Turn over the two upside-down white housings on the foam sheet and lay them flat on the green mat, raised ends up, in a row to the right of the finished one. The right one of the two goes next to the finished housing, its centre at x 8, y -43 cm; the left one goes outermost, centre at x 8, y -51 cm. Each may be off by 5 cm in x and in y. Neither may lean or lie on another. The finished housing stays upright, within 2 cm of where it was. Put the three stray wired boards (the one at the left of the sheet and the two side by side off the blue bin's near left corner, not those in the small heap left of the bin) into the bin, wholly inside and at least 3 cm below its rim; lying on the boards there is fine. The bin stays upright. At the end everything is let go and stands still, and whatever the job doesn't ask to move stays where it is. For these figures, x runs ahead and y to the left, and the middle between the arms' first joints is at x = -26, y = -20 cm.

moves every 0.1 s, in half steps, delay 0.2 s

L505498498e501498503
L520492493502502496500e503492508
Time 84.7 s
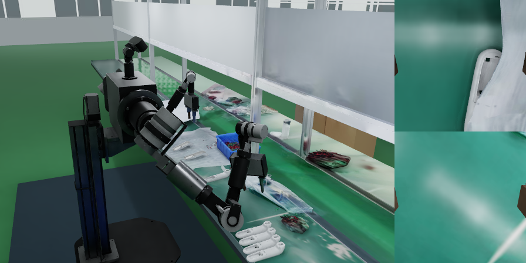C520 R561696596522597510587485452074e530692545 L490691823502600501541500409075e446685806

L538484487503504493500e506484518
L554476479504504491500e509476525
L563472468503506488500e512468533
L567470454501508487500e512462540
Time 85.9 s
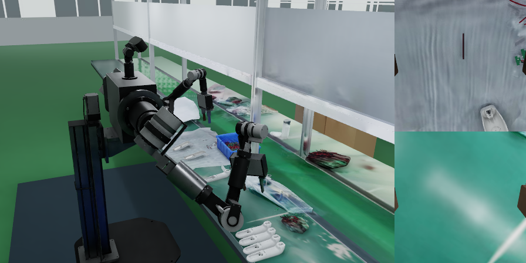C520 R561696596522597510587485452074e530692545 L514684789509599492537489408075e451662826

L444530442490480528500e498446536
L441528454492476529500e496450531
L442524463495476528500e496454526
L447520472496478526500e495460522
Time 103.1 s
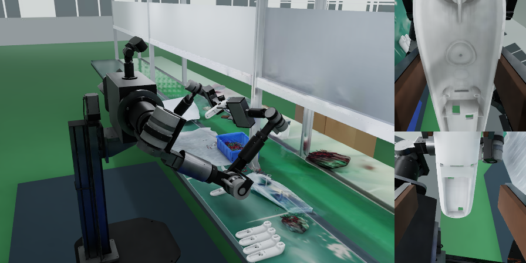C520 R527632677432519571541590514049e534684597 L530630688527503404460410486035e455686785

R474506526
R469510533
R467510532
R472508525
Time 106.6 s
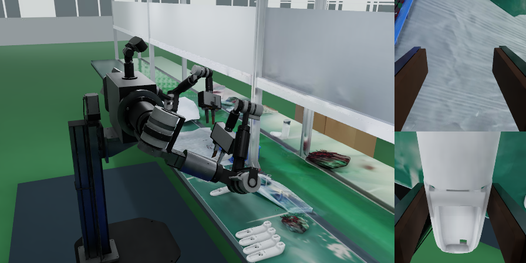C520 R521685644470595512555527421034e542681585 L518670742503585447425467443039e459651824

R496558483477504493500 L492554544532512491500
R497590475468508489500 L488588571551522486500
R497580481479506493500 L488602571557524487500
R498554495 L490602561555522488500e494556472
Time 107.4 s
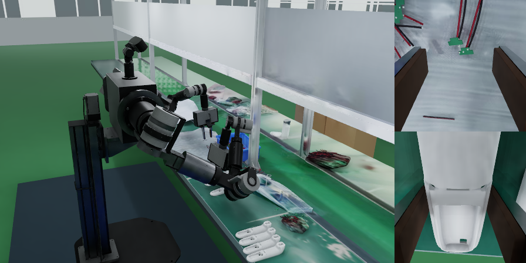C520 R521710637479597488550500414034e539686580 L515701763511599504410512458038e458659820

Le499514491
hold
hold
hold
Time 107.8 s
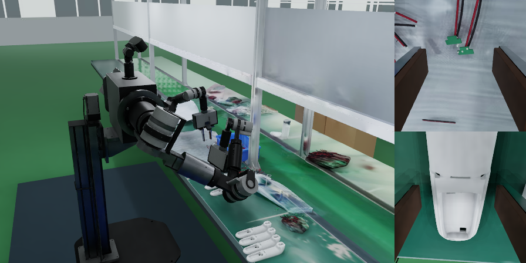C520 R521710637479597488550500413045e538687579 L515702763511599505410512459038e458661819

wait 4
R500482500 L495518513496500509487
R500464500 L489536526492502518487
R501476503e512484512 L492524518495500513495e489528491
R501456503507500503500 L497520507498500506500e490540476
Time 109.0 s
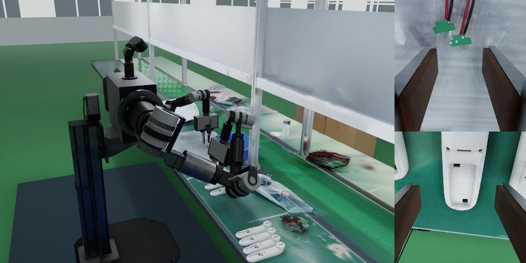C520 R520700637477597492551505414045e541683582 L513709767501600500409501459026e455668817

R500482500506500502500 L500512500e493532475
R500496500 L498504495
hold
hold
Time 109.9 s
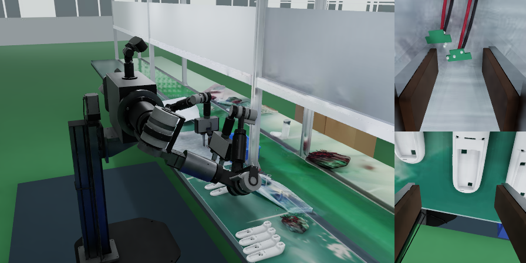C520 R520693637475597499551512415045e542682582 L514712765500600500409500459021e454672813

L501502498500500500494
L500500500500500500494
L500500500500500500494
hold
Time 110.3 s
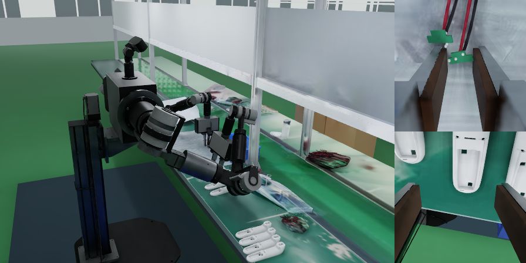C520 R520693637475597499551512415045e542682582 L514712765500600500409500459015e455673811

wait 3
L501480498
L503460499
L513426495505500489490
L521402491508500480490e531468483
L541400480508500480490e541460469
L558406470507500479490
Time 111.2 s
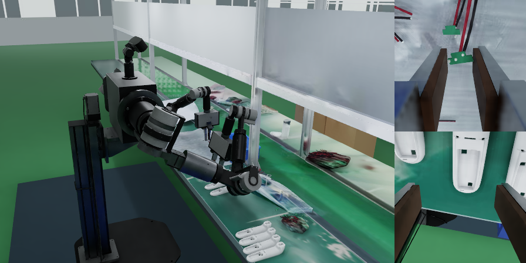C520 R520693637475597499551512415045e542682582 L516698764507600504409508459015e460667809

L580438459508500482490
L596474451505500487490
L599508450503502493490
L595532453e528486432
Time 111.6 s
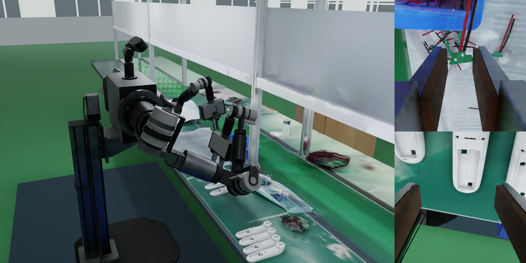C520 R520693637475597499551512415045e542682582 L530685757519598508411520460015e468659802

L571560464501500498490e512512440
L548582472
L523568486
L506544496503500499490
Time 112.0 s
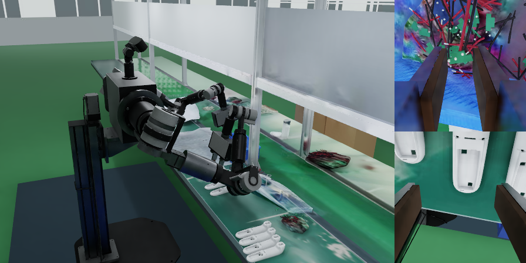C520 R520693637475597499551512415045e542682582 L549697748522597509411524460015e473657790

L503522499
L500506500e497510492
Le499508493
hold
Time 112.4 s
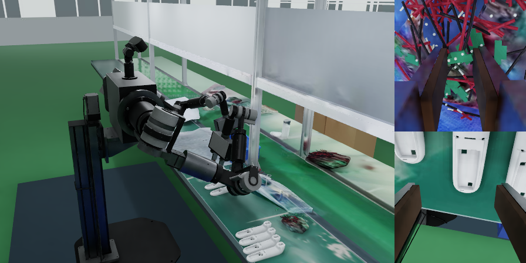C520 R520693637475597499551512415045e542682582 L550702747523597510411525461015e472660788

hold
hold
L500500500500500500514
L500500500500500500511
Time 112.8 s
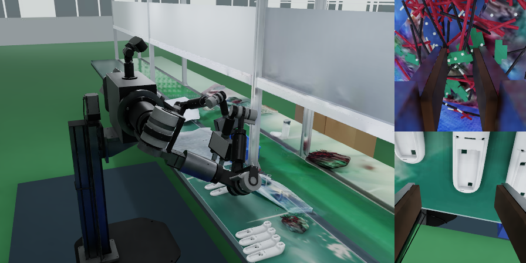C520 R520693637475597499551512415045e542682582 L550702747523597510411525461015e472661787

hold
hold
hold
hold
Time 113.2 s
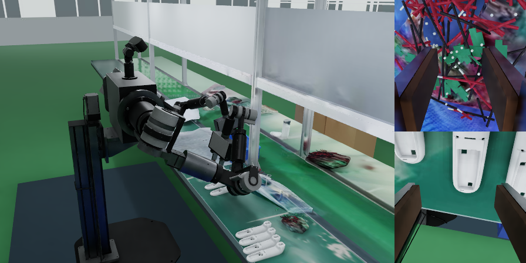C520 R520693637475597499551512415045e542682582 L550702747523597510411525461026e472661787

L497478501497498501500
L497458501
L482428508494498500500
L463406515487498499500
L432436533486496498500
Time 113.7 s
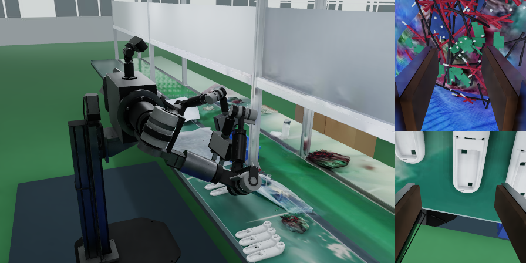C520 R520693637475597499551512415045e542682582 L549695748522597508412523460026e472660789

L405470547487496501500
L398508549485496500500
L403536546485496500500
L419566540484496502500e420572567
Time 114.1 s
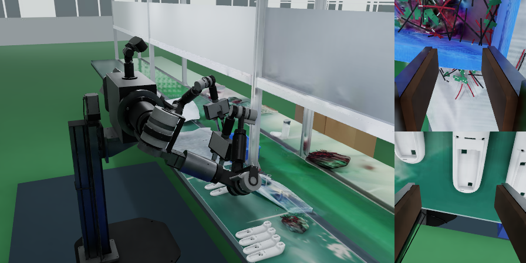C520 R520693637475597499551512415045e542682582 L532684755522598498413519455026e466664798

L441586528485496500500e416566561
L465572518491498501500
L486550507495498502500
L497524501
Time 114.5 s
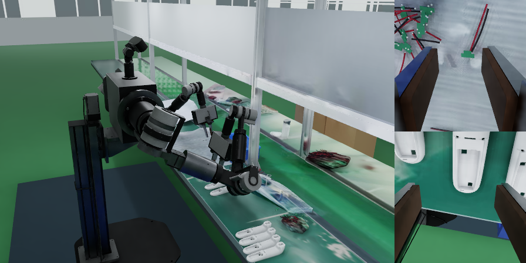C520 R520693637475597499551512415045e542682582 L517698762522597488414514451026e451678810

L499506502
hold
hold
L504518495496510509500
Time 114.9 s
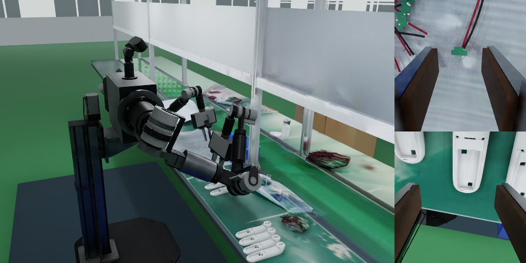C520 R520693637475597499551512415045e542682582 L516702763522597487414512450026e448681811

L509534493494522519500
L508534497496518516500
L504530500496510509500
L500524500498506506500
L500520500
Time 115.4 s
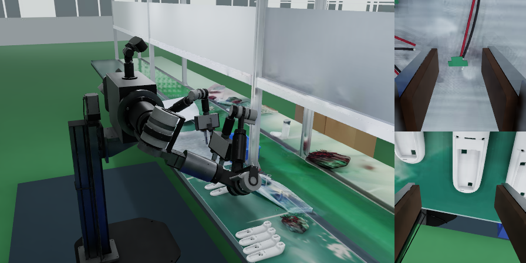C520 R520693637475597499551512415045e542682582 L518709762509598481408501462026e449680811

L500512500
hold
hold
hold
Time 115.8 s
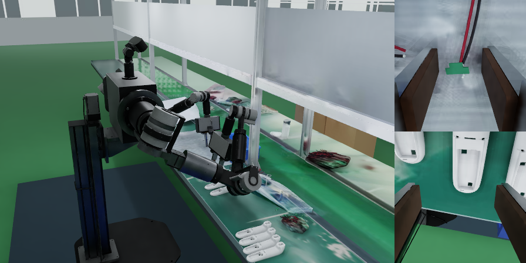C520 R520693637475597499551512415045e542682582 L518712762508598481407500463026e448681811

L500500500500500500483
L500500500500500500483
L500500500500500500494
L500500500500500500494
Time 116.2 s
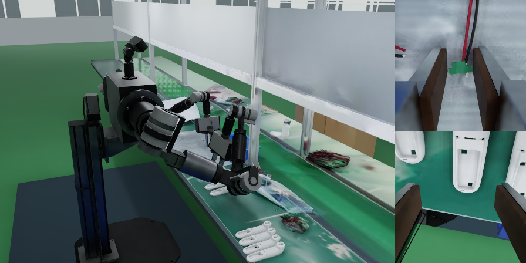C520 R520693637475597499551512415045e542682582 L518712762508598481407500463015e448681811

L500500500500500500494
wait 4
L500476500
L500452500503498499490
L509414499513494490490
L516386498523492481490
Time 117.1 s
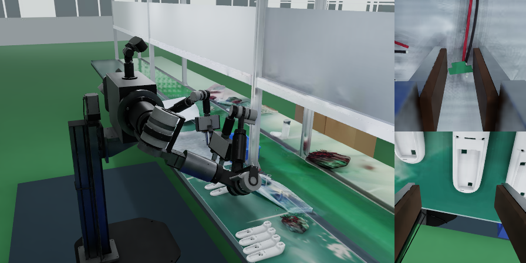C520 R520693637475597499551512415045e542682582 L518707762508598482408500462015e452677810

L541386489526490478490
L564392481526490478490e573408470
L594436472522492483490e565420458
L616478466519494486490
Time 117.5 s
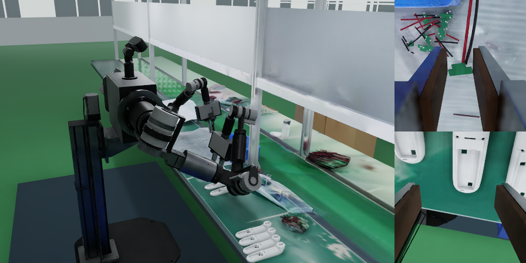C520 R520693637475597499551512415045e542682582 L526684760523597501412521457015e463665805

L617514464510496491490
L611538468503498497490
L588568476504498500490
L564588481505498498490e502526447
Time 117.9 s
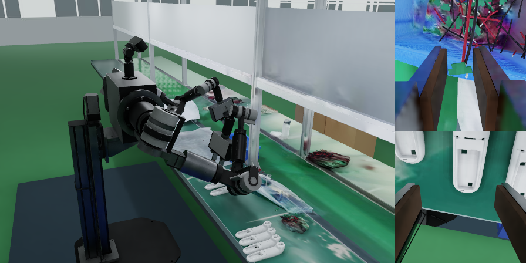C520 R520693637475597499551512415045e542682582 L548684754529595510415530456015e472655796

L533574488e492540462
L508554492
L501526498
L500506500
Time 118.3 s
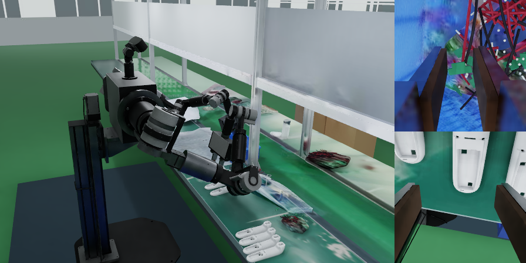C520 R520693637475597499551512415045e542682582 L560701750530594513416533456015e473658787

hold
hold
L500500500500500500514
L500500500500500500511
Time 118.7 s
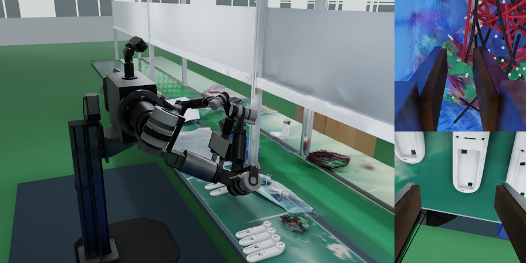C520 R520693637475597499551512415045e542682582 L560702750530595513416532456015e473659786

hold
hold
hold
hold
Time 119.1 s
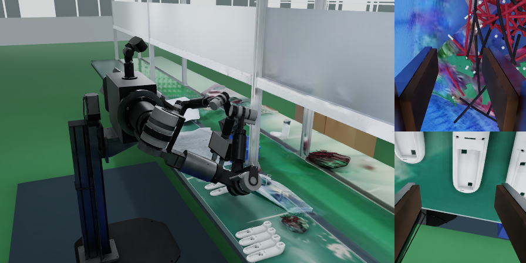C520 R520693637475597499551512415045e542682582 L560702750530595513416532456026e473659786

L497478501
L497456503
L481430520498492499500
L461412538496484500500
L437438563494482500500
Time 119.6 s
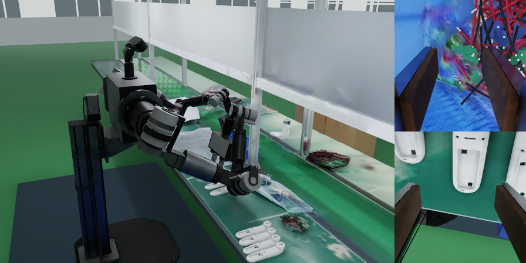C520 R520693637475597499551512415045e542682582 L557693752529595513417532454026e473657789

L421466580496484498500
L426492573491464501500
L439502559485444500500
L444510552484440502500
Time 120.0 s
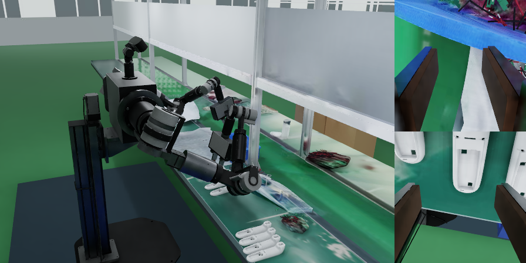C520 R520693637475597499551512415045e542682582 L543683767527595514428529437026e469660798

L446516551484438502500
L450522547482436501500
L448526548482436501500e468542510
L452536543482436501500e465544511
